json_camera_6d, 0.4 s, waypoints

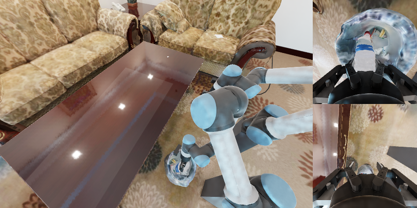R 362 -12 860, -13 56 82, 94 33 -8, 73. L 206 476 920, -1 87 50, 54 -41 73, 65. Camera 1297, 1 -60 -80
{"right": {"position": [0.362, -0.012, 0.860], "rotation": [0.315, -0.757, 0.572, 0.941, 0.329, -0.081], "gripper": 0.073}, "left": {"position": [0.206, 0.476, 0.920], "rotation": [-0.841, -0.280, 0.464, 0.542, -0.414, 0.732], "gripper": 0.065}}

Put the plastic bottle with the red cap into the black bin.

{"right": {"position": [0.362, -0.012, 0.860], "rotation": [0.314, -0.757, 0.573, 0.941, 0.329, -0.082], "gripper": 0.073}, "left": {"position": [0.203, 0.502, 0.933], "rotation": [-0.841, -0.277, 0.465, 0.542, -0.416, 0.730], "gripper": 0.025}}
